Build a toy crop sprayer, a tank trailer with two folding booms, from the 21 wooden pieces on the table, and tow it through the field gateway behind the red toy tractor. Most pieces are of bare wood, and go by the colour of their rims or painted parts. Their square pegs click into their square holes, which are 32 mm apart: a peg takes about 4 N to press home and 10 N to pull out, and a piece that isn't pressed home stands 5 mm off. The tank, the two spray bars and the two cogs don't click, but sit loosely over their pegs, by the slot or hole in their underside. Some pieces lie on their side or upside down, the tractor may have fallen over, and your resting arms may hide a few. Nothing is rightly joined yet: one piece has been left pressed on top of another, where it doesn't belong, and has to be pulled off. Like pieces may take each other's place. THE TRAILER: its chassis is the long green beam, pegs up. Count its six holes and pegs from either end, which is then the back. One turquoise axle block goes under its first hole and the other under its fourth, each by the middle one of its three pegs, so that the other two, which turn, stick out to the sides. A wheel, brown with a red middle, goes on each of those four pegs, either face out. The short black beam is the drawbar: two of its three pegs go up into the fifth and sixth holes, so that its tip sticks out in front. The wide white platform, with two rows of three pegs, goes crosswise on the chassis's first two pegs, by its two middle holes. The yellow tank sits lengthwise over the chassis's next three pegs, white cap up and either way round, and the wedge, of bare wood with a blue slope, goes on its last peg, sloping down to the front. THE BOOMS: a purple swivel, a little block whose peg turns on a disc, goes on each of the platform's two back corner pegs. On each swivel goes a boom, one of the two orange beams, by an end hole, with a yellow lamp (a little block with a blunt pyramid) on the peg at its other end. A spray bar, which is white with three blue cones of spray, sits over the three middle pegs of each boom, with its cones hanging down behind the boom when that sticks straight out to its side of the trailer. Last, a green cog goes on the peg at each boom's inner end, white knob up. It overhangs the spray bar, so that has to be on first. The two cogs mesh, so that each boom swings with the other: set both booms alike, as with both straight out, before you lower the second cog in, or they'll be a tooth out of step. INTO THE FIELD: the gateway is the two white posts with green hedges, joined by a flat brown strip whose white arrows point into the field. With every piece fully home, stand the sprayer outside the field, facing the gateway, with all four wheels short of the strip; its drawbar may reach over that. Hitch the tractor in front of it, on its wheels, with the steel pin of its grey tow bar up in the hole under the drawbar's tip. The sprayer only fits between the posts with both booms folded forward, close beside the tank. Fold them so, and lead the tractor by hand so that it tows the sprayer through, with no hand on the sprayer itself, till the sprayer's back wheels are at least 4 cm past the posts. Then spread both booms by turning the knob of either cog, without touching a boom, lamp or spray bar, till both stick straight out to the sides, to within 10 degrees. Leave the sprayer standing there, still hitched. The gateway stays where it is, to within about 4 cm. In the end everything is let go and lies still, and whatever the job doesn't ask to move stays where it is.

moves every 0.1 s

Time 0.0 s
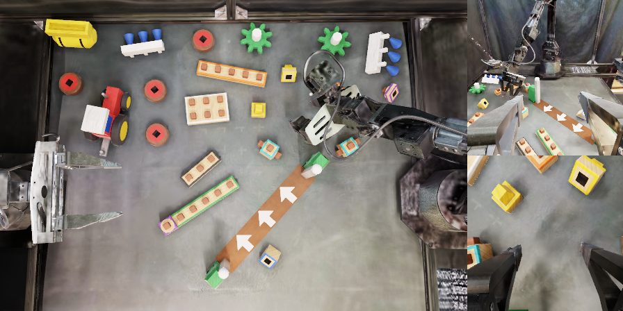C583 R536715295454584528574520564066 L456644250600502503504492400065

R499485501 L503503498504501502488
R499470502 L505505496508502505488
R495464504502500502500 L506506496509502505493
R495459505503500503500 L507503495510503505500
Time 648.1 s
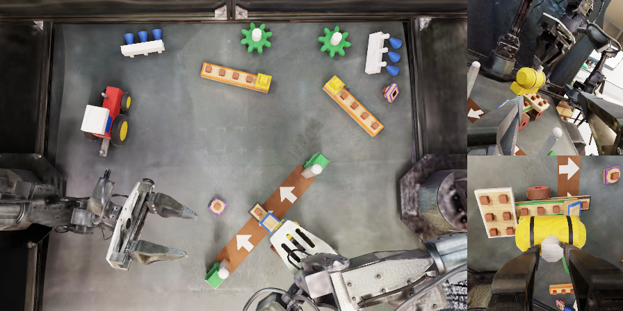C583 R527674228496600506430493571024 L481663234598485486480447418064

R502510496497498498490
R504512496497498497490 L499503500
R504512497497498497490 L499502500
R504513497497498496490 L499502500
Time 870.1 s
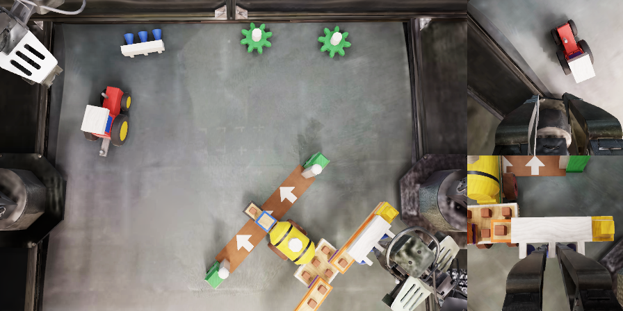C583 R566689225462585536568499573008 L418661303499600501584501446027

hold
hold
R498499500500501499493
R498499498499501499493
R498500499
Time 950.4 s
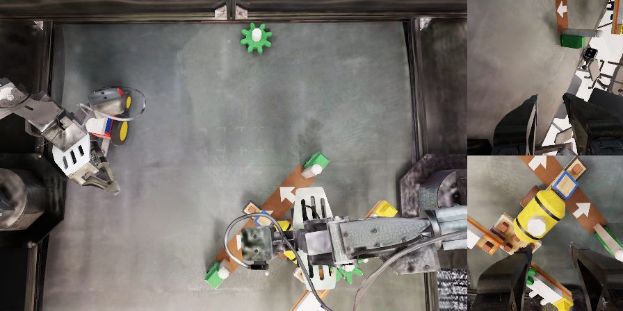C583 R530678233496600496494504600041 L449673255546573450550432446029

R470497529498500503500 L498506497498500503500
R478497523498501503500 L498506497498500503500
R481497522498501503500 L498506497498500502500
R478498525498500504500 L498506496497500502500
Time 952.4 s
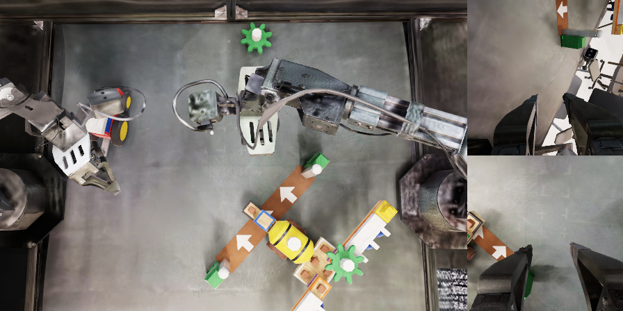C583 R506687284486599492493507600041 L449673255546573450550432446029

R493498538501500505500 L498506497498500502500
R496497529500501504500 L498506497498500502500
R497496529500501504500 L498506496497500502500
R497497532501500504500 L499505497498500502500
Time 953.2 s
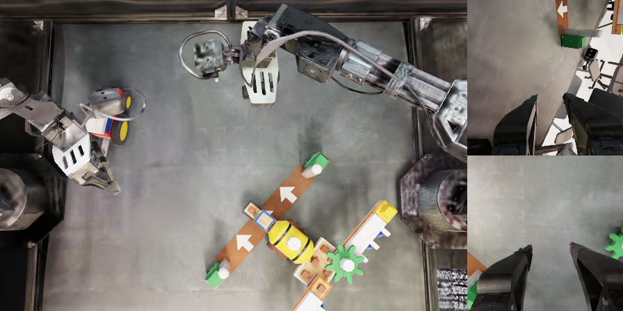C583 R506691306481598493493506600041 L449673255546574450550432446029

R501498539502500505500 L498506497498500502500
R502495530502502504500 L498506497497500503500
R503496530502501504500 L499505497497500502500
R503496533502500505500 L498506497497500503500
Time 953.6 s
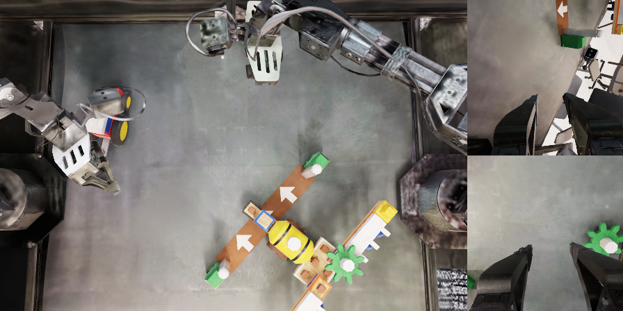C583 R508693317479598494493505600041 L449673255546574450550432446029

R505498538502500505500 L499505497
R504494530502502504500 L498506497498500502500
R506494529502502504500 L499506497498500502500
R505494529503500505500 L498506497498500502500
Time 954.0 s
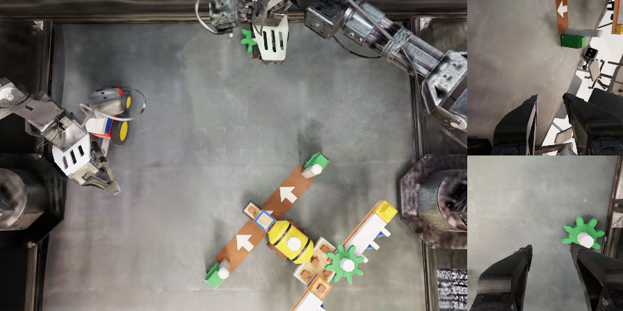C583 R510696327477597495494503600041 L449673255546573450550432446029

R505495529503500505500 L499505497498500502500
R507494528502501504500 L499506497498500502500
R503492521502501504500 L499505497498500502500
R501493514502500503500 L498506497497500502500
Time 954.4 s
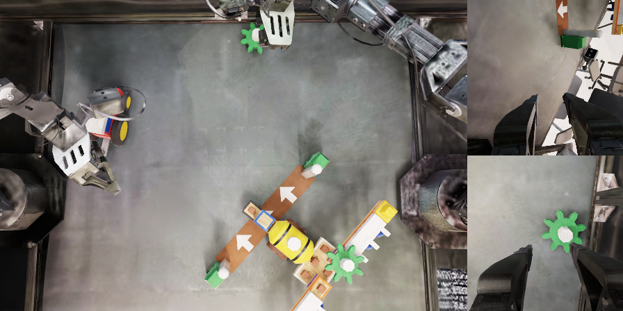C583 R513697335475597497494502600041 L449673255546574450550432446029

R498496511502500503500 L498506497497500502500
R498495511502500503500 L498506497497500502500
R498495510502500503500 L498506497498500503500
R499495509501500503500 L498506497498500503500
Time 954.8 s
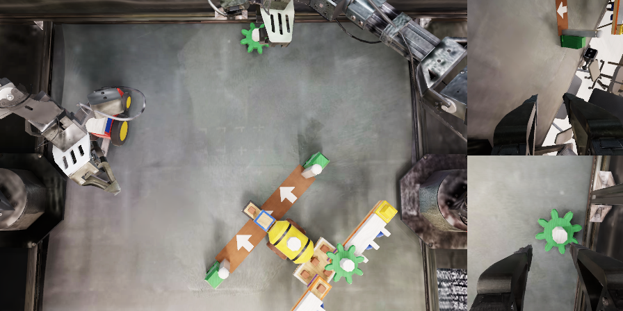C583 R514700338475597497494501600041 L449673255546573450550432446029

R499494510501501504500 L498506497498500502500
R498494509501500503500 L499505497497500502500
R498493509502500503500 L498506497497500503500
R498491506502501503500 L498506497498501502500
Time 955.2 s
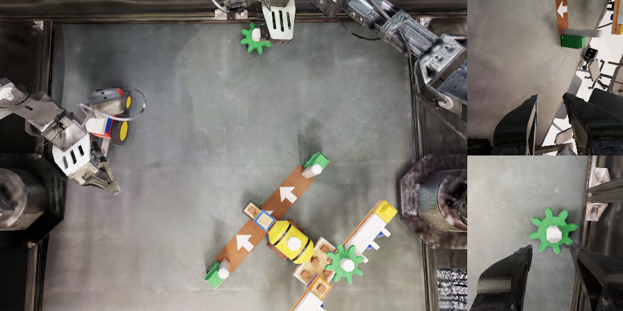C583 R514702340474597497494501600041 L449673255546573450550432446029

R497489504502500503500 L499506497497500502500
R498490503501500503500 L499505497498500502500
R498490502 L498506497498500503500
R498490502 L498507497497500503500
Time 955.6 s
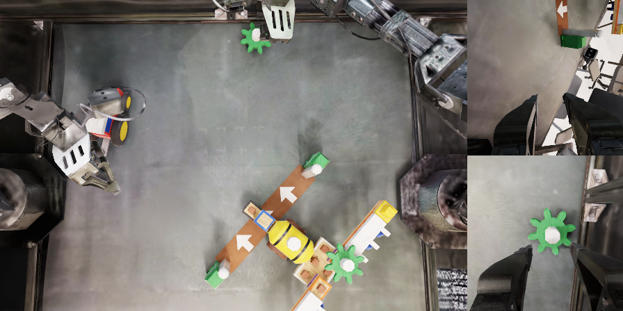C583 R514702340474596497494501600041 L449673255546573450550432446029

R497490502 L499505497498500502500
R498489502 L498506497498500503500
R499490502 L498506497497500503500
R498490502 L498505498497500502500
R498490502 L499506498498500502500
R498489502 L499506497498500502500
R498490502 L499506497498500502500
R498490502 L499506497498500502500
R498490502 L498506497497500503500
R498490503 L499505496497500502500
R498489502 L498506496497500503500
R497489501 L498506497498500503500
R498489502 L498506496497500503500
R497489502 L498506497497500502500
R496498501 L498506497497500502500
R494505501 L499506497498500502500
R494510499 L498506497498500503500
R494507499 L498507497498500503500
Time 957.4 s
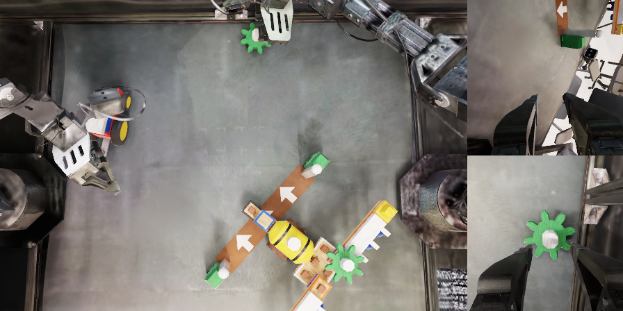C583 R513706341473596498495500600041 L449673255546573450550432446029

R494505498 L498506497498500503500
R494503498 L498506496497500503500
R493501497 L498505497497500502500
R493502496 L499505497497500502500
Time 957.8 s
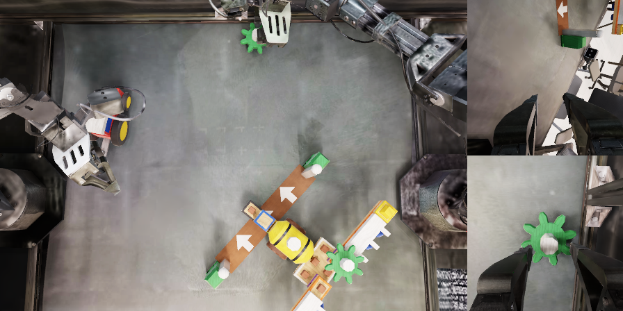C583 R513709342473596498495500600041 L449673255546574450550432446029

R493500496 L499505497498500502500
R493500496 L499506497498500502500
R493498496 L498507496497500503500
R494496496 L498506497498500502500
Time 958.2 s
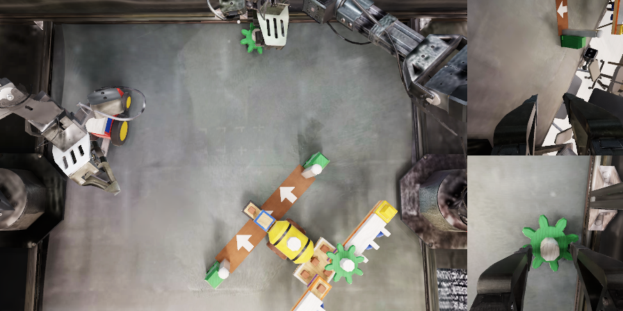C583 R512712341473596498495500600041 L449673255546573450550432446029

R495493496 L498506497497500503500
R496492497 L498506497497500503500
R495491497 L498506497498500502500
R495492497 L499506497498500502500
R495492496 L498505497497500502500
R495492497 L498506497497500503500
R496493498 L498506497498500503500
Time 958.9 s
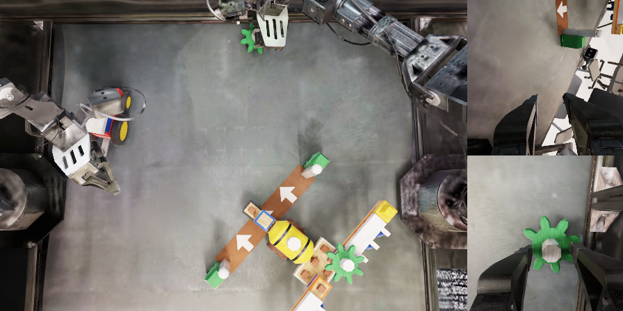C583 R512712341473596498495501600041 L449673255546573450550432446029

R497492498 L499506497498500502500
R497491499 L498506497498500502500
R496492498 L498507497497500503500
R497492498 L498506497497500503500
R497492498 L498506496497500503500
R497492499 L498506497498500502500
R497492499 L499506498498500503500
R497492499501499502460 L498506497498500503500
R497493498501499502460 L498506497497500503500
R497492498501499502473 L498506497497500502500
